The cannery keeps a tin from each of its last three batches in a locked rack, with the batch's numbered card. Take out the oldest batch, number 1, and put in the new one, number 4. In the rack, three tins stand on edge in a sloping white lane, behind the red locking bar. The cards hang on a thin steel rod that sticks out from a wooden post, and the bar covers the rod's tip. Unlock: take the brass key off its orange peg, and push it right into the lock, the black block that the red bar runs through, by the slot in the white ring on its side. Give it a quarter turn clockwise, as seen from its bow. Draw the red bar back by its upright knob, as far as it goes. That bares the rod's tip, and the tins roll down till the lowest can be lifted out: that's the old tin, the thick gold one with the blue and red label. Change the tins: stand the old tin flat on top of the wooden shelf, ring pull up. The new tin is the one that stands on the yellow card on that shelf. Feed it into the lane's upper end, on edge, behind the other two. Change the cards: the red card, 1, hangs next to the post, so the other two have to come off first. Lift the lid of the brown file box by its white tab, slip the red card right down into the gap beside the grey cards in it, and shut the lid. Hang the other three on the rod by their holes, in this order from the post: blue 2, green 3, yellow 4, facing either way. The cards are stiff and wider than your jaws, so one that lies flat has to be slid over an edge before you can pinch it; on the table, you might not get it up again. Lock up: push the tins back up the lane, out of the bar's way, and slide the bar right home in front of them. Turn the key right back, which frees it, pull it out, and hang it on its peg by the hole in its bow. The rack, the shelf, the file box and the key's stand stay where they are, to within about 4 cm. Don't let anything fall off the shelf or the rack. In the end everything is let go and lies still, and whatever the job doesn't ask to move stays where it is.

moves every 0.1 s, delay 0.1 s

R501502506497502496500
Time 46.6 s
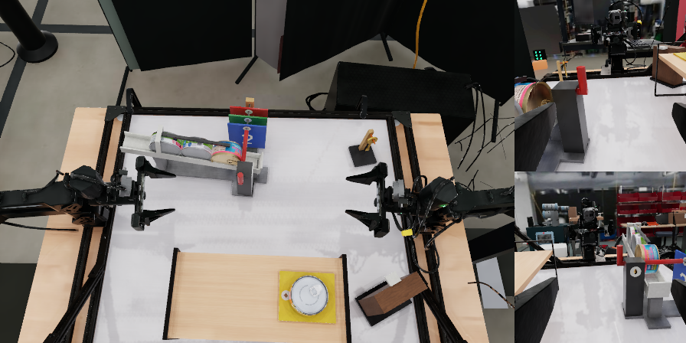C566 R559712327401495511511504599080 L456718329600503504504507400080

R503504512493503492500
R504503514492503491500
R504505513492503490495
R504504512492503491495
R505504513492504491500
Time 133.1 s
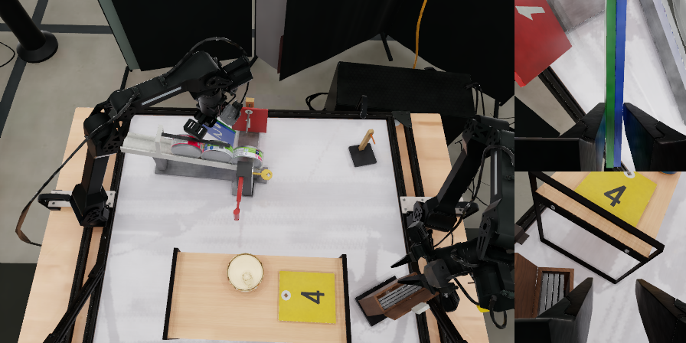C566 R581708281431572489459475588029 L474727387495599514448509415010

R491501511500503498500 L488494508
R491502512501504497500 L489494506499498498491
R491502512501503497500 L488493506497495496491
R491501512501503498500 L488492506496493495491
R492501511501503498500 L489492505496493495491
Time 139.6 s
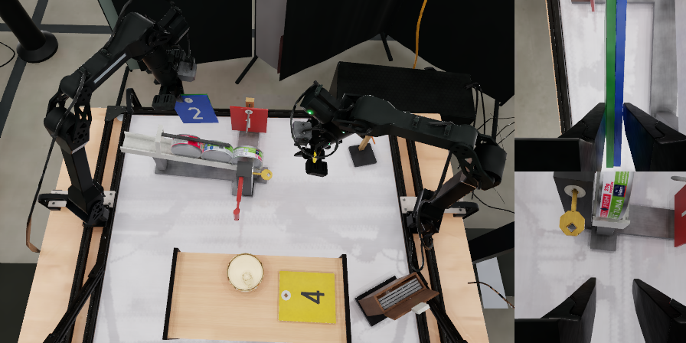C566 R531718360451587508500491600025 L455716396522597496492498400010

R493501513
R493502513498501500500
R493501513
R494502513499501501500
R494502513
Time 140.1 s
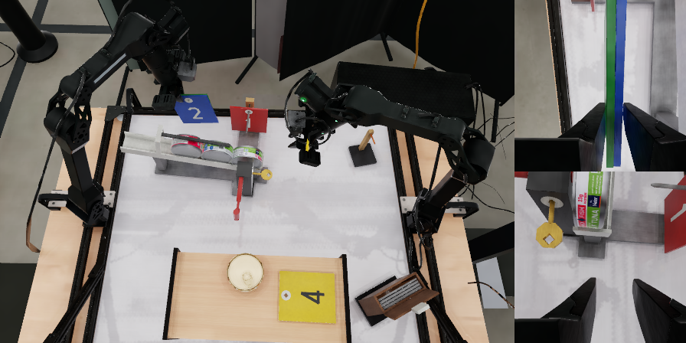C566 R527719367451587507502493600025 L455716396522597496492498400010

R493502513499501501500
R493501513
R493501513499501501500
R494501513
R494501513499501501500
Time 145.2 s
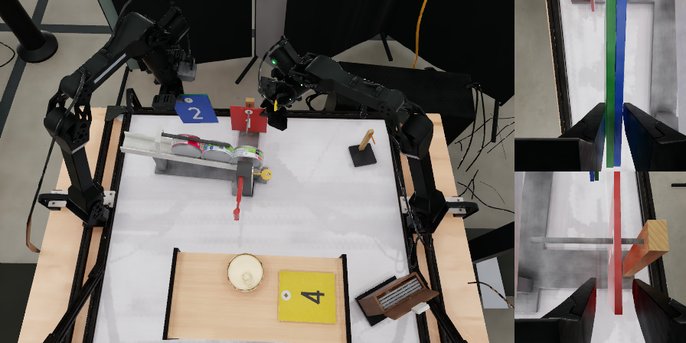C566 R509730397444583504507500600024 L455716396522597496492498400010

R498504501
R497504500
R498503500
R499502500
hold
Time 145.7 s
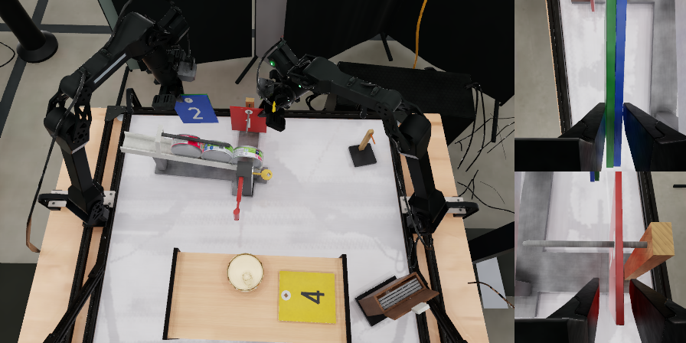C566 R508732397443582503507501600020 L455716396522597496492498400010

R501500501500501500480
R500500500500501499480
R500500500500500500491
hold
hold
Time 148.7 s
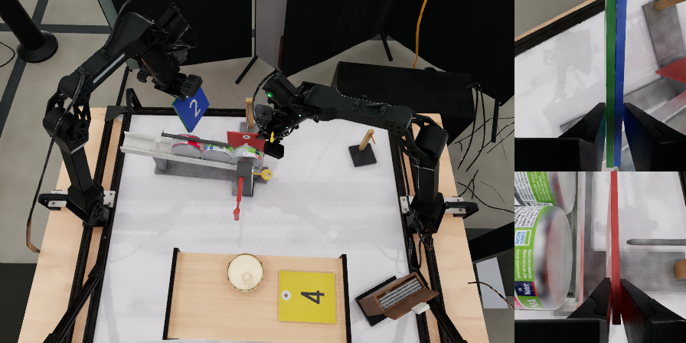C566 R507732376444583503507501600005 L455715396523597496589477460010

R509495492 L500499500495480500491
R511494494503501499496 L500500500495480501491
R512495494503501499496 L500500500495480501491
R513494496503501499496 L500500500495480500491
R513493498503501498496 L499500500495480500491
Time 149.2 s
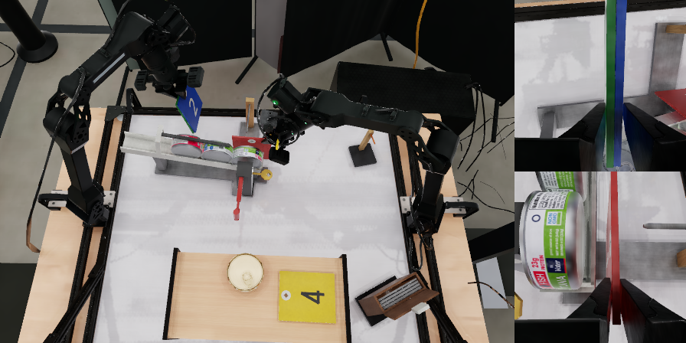C566 R511730372446584507508497600005 L455715396523597496597477495010

R513493499503501498496 L499501500494479500491
R514495499503501498496 L500500500495479500491
R513494499503501499496 L500500500495480500491
R513494499503501499496 L500500501495480500491
R513494499504501499496 L500500500495480500491
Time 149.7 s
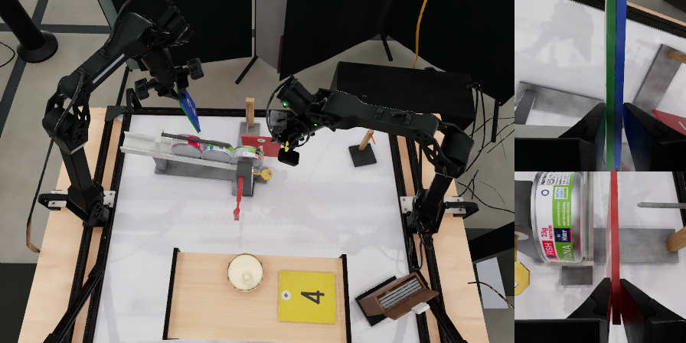C566 R517727372448585512510492599005 L455715396523597497593479531010

R514494499503501499496 L500500500495480500491
R514494499503501498496 L499501500494480500491
R513494500503501498496 L499500500494480500491
R513494500503501499496 L500500500495480500491
R514494500503501499496 L500500500495480501491
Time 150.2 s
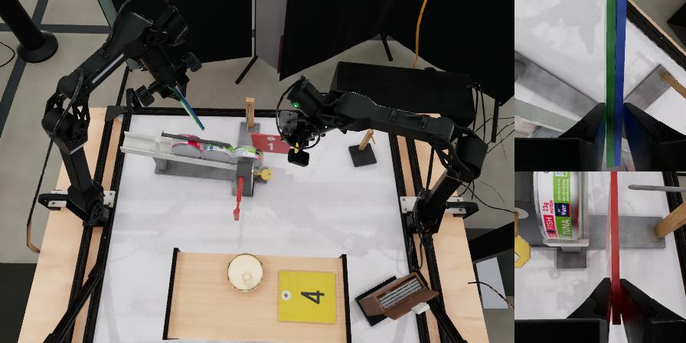C566 R524724371451585518511486598005 L455715396524597497576484562010

R513494499503500499496 L500500500495480501491
R513494499503500498496 L500499500495480500491
R514494498503501498496 L499500500495480500491
R514494498503501499496 L499500500495480500491
R513495496 L500500500494480500491
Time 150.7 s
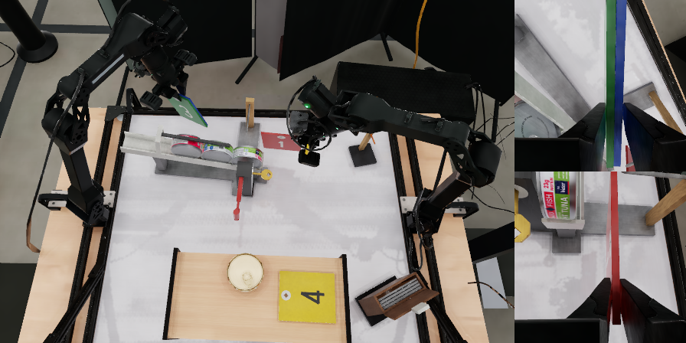C566 R531721371453585522512481597005 L455715396523597497551491586010

R512495496502501499496 L500500501495479500491
R512494495 L500500501495479500491
R512494494502500499496 L499501500495480500491
R513495494502500499496 L500500500495483500491
R512495493 L500500500496485500491
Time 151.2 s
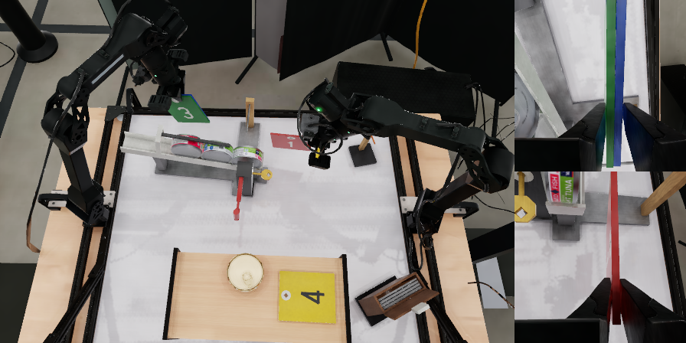C566 R537718368454585525512478597005 L455715396523597497518499598010

R512496492502500499496 L500500500498491500491
R511496491 L500501500499497500491
R511496491
R510496491501500500496
R510496490
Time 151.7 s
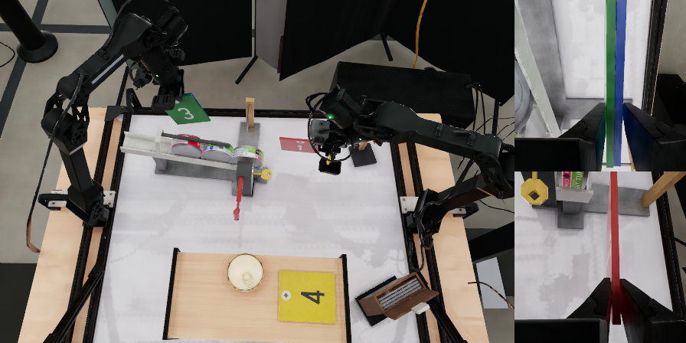C566 R543716364455585527511475596005 L455715396523597497507501600010

R510497489
R509496489500500499496
R509497490
R508497489500499500496
R508496488
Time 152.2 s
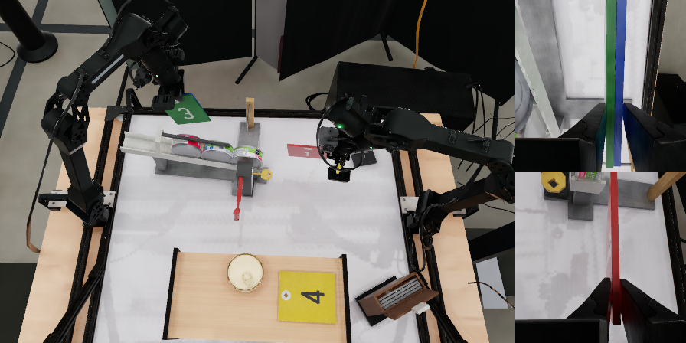C566 R547714359456585527510474596005 L455715396523597497507501600010

R507497487
R507497488500499500496
R507498488
R507498488
R506498486499499500496
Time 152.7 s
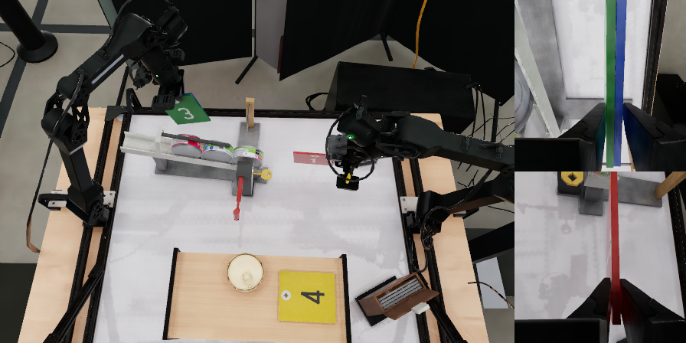C566 R551713353455585527509474596005 L455715396523597497507501600010

R506498487
R506498487499499500496
R506498487499499501496
R505498486499498501496
R505498487
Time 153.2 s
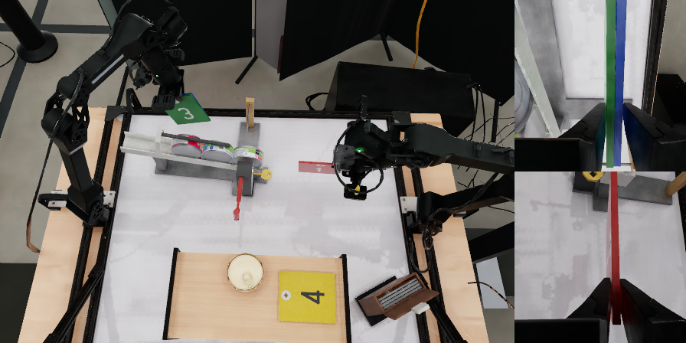C566 R554711346454585525507476597005 L455715396523597497507501600010

R506499487
R507499487499499500496
R506498487498498500496
R506498487
R506498487499498501496
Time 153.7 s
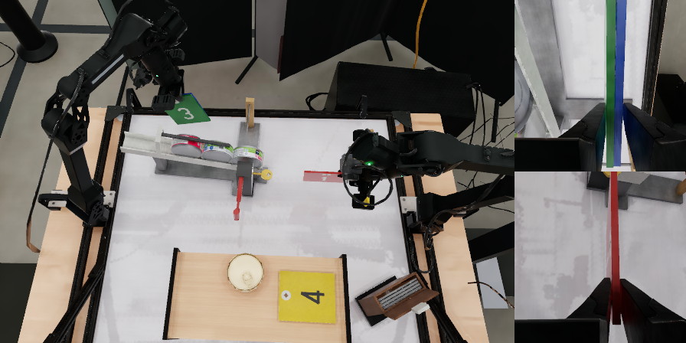C566 R557711339454586522505477597005 L455715396523597497507501600010

R506498487499498501496
R507498487498498501496
R506497487
R506497487498498501496
R507497487
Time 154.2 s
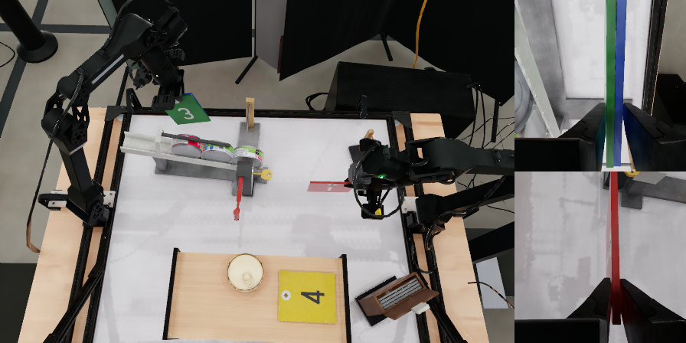C566 R560710333452586519502480598005 L455716396523597497507501600010

R507497488498498501496
R507498488498498501496
R507498488498498501496
R507497487498497501496
R508497488498497501496
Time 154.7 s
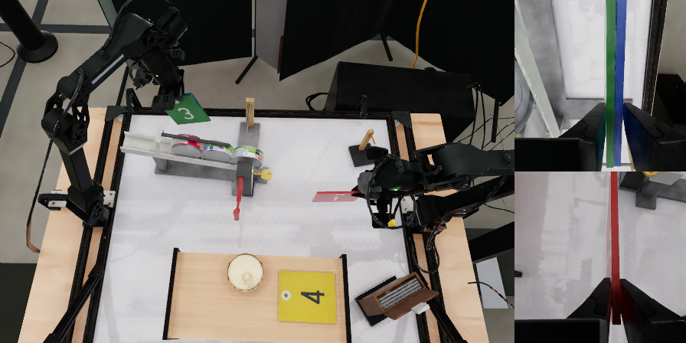C566 R563708326450585514498483598005 L455716396523597497507501600010

R508497488498497500496
R507497488498497501496
R508497488498498501496
R508497488498497501496
R508497488498497501496
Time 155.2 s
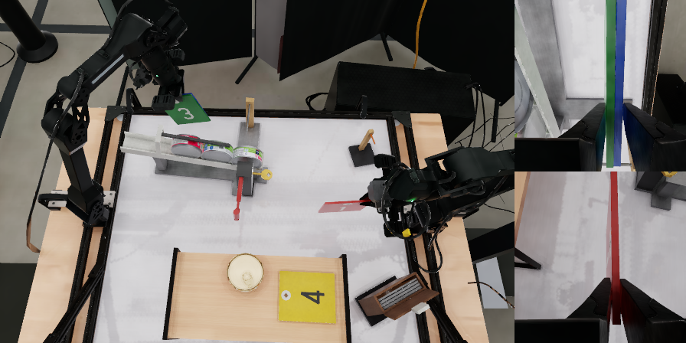C566 R567707320449585509493486599005 L455716396523597497507501600010

R508496489498497501496
R508497488498497501496
R508496488497497501496
R508496488497497501496
R509496489498497501496
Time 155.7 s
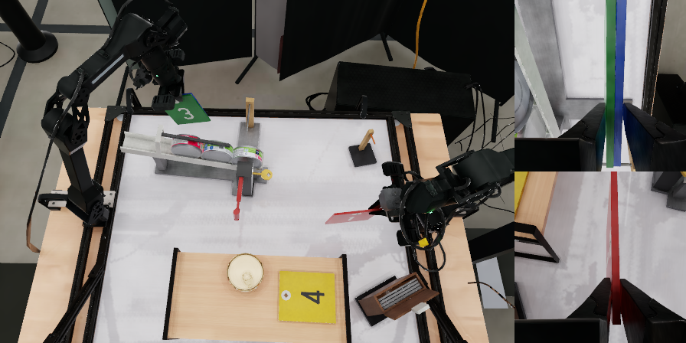C566 R572706314447585503488489599005 L455716396523597497507501600010

R509496489497496501496
R509497489497496501496
R508496489497496501496
R509496489498496501496
R509496490497497502496
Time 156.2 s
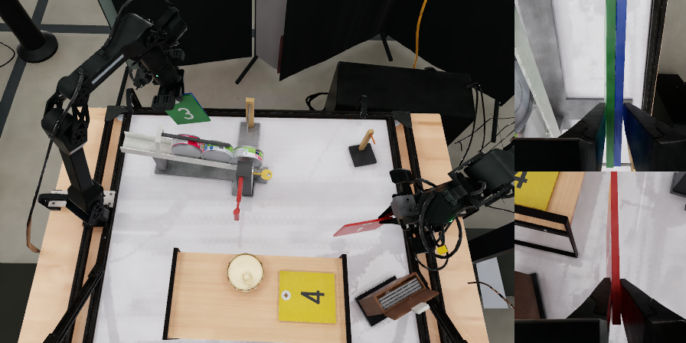C566 R576704309446584495481493598005 L455716396523597497507501600010

R509496489497496502496
R509497489497496501496
R509497489497496501496
R510496489497496501496
R510496490497496501496
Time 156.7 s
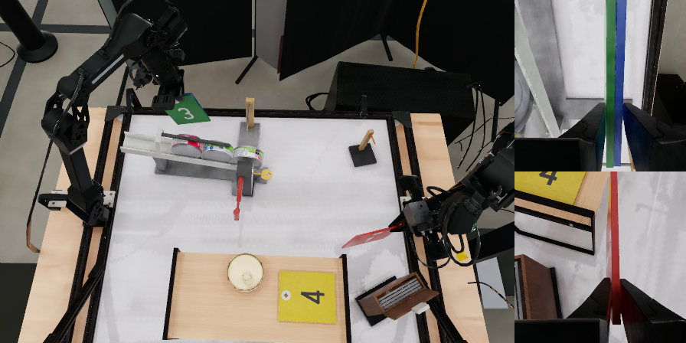C566 R581703303445583488475497597005 L455716396523597497507501600010

R509496490498496501496
R509496490497497501496
R510496489497496502496
R510496489497496502496
R509496489497496501496
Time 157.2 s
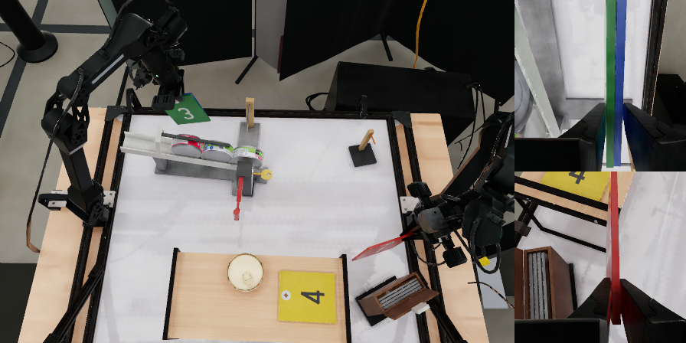C566 R586701298445581480468501595005 L455716396523597497507501600010

R509496490497497501496
R510497489497496501496
R509496490497496501496
R508497491498497501496
R506497493498498501496
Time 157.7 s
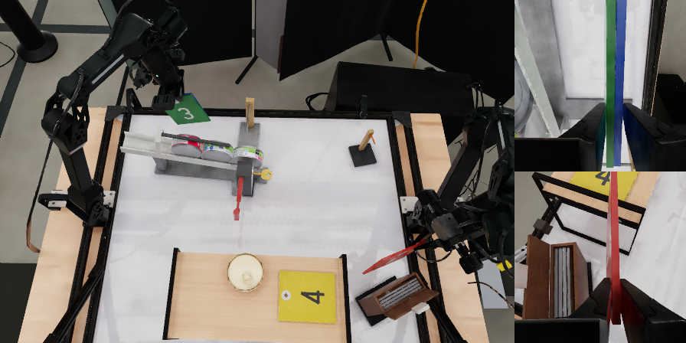C566 R591699293445579473461505592005 L455716396523597497507501600010

R505498494498498501496
R505498494
R506499493499498501496
R505498494498498501496
R505499494
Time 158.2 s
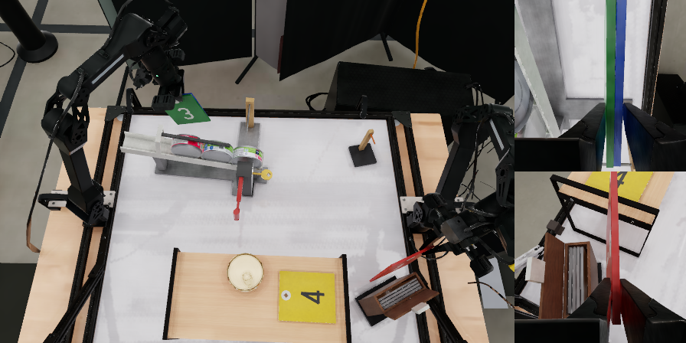C566 R594698290444577468458507591005 L455716396523597497507501600010

R504500495499499500496
R503499495498499501496
R503499496
R502499498
R502500498500499500496
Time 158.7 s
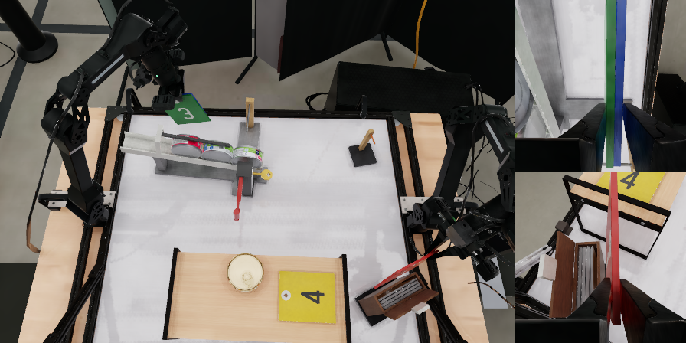C566 R595698287444576465456509589005 L455716396523597497507501600010

R502500497
R503500496499499500496
R503500496
R503500496499499500496
R503500495
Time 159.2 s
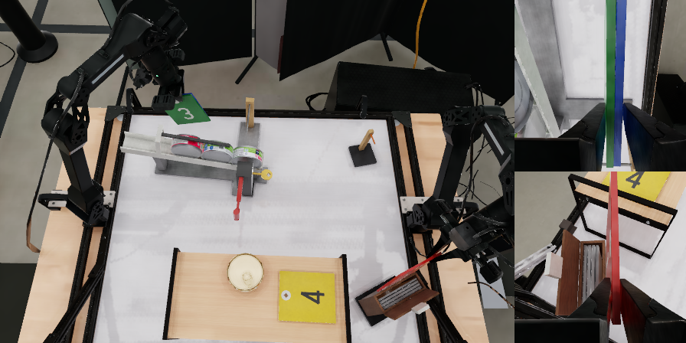C566 R597698286445575464455509589005 L455716396523597497507501600010

R503500496499499501496
R503500496
R502500496
R501499498
hold
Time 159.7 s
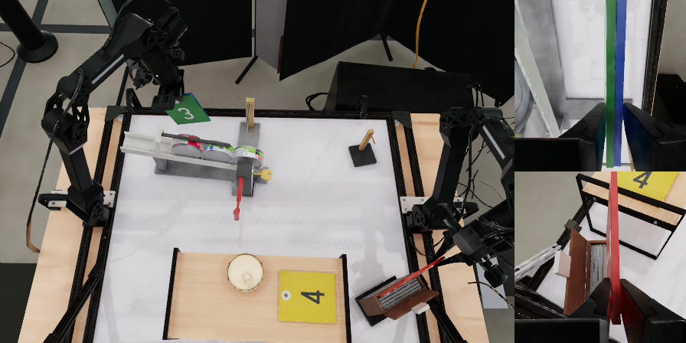C566 R598698284445575463454509588005 L455716396523597497507501600010

hold
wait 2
R500502500
R499504499
R498505499499500499496
R499505499
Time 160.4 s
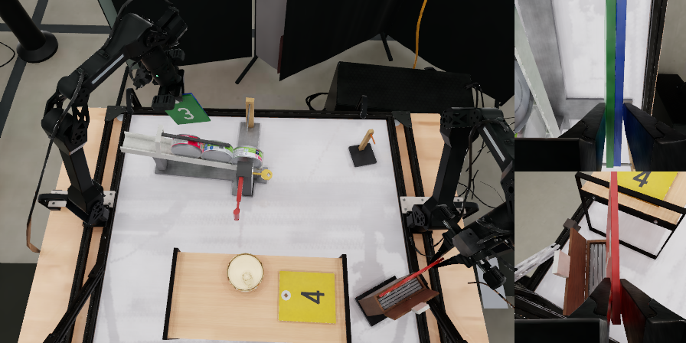C566 R598699283445575464454509588005 L455716396523597497507501600010

R500505500
R500506500
R500503500
R500503500
R500504500
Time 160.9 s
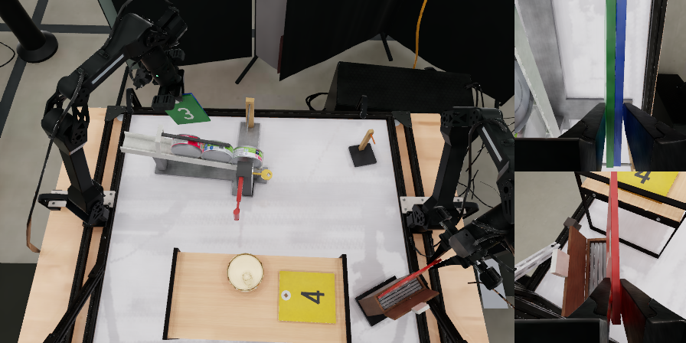C566 R598701283445575463454510588005 L455716396523597497507501600010

R500506500
R500504500
R502504501
R503504501
R503504501
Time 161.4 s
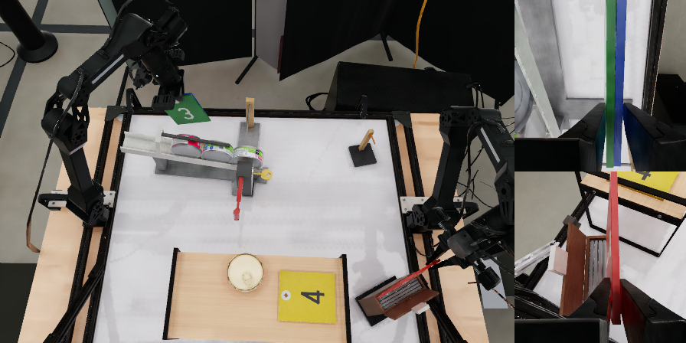C566 R598703283445575463454510588005 L455716396523597497507501600010

R502503502
R501503500502500499496
R499503498504500498496
R498502496504500498496
R498502496504499498496
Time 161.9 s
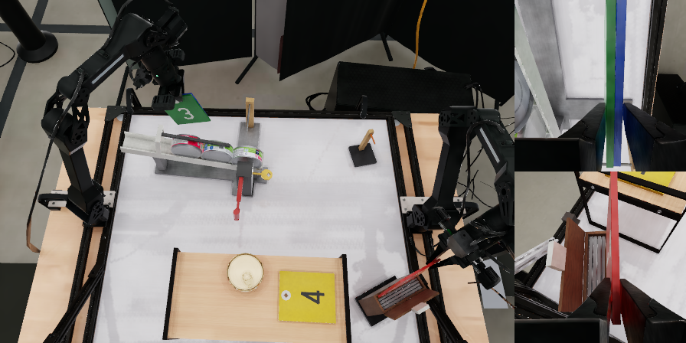C566 R598704284446576464454510588005 L455716396523597497507501600010

R499503496504499498496
R499503497504500498496
R498502497503500498496
R498502497503500498496
R498503496503499498496
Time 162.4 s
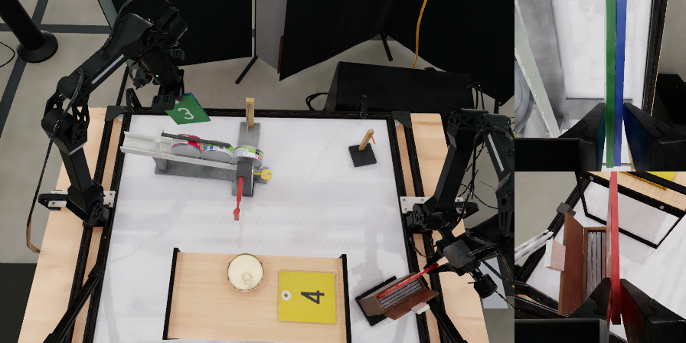C566 R598706282449581470454504589005 L455716396523597497507501600010

R498503496503500498496
R498503497503500498496
R499502497
hold
hold
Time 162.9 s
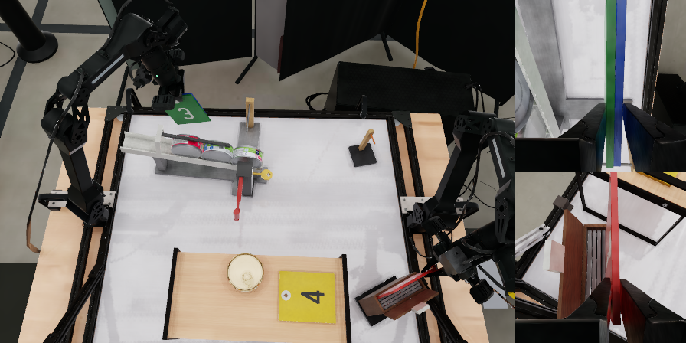C566 R597707280451583473454502589005 L455716396523597497507501600010

hold
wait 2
R500506500 L504501496
R500512500 L509503493499501501491
R500514500 L511503491
R500514500 L511503492499501500491
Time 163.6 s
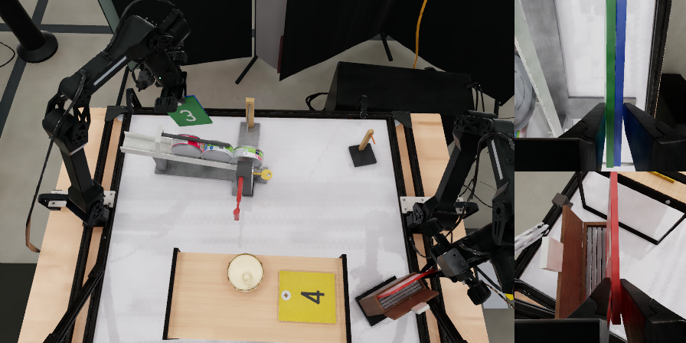C566 R597710280452583474454501589005 L457716395523597496508502600010

R500514500 L512504492
R500514500 L511504492499501500491
R500514500 L512503492
R500514500 L512503491499502500491
R500514500 L511503492
